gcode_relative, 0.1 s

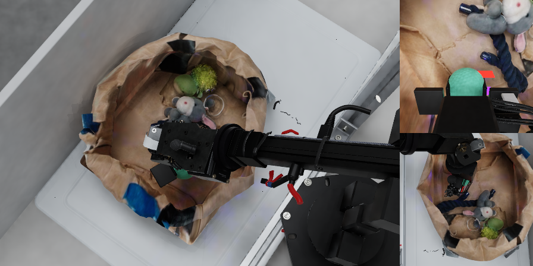R 229 53 54, 8 -1 -100, -39 -92 -3, 34. Camera 107 182 779, 17 -24 -96, -81 -59 0

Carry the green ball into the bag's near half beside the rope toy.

G91 G1 X-1.7 Y0.1 Z-3.9 A0.1 B0.7 C-1.0 S27.9
